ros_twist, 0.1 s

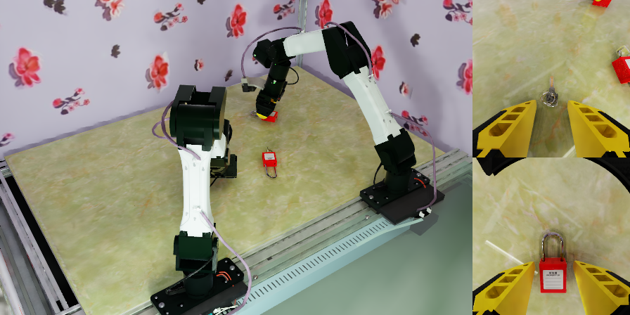R 501 -243 25, 20 15 -97, 61 -79 0, 55. L 324 46 24, 57 -41 -71, -58 -82 1, 45. Camera -653 644 900, 67 -45 -59, -56 -83 0

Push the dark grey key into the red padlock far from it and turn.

right_twist: {linear: {x: -0.001, y: -0.006, z: -0.003}, angular: {x: 0.00, y: 0.00, z: 0.00}}
right_gripper: {position: 0.056}
left_twist: {linear: {x: -0.008, y: 0.003, z: -0.004}, angular: {x: 0.00, y: 0.00, z: 0.00}}
left_gripper: {position: 0.044}
